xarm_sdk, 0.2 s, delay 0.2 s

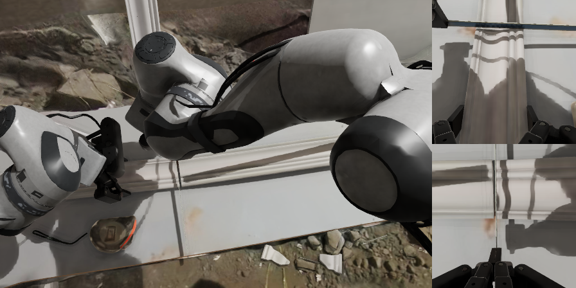R 584 24 56, 8 0 -100, 4 100 0, 2. L 507 148 31, 2 -43 -90, -100 3 -4, 78. Camera 72 19 963, 46 -9 -88, -19 -98 0
right.set_servo_cartesian([584.4, 23.7, 56.4, 179.8, 4.4, 177.8])
right.set_gripper_position(18)
left.set_servo_cartesian([506.8, 147.7, 31.5, -177.6, -25.1, -92.5])
left.set_gripper_position(751)

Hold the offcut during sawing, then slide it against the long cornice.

right.set_servo_cartesian([584.3, 23.7, 56.6, 179.8, 4.4, 177.9])
right.set_gripper_position(5)
left.set_servo_cartesian([505.9, 149.6, 33.6, -177.6, -25.0, -92.6])
left.set_gripper_position(364)
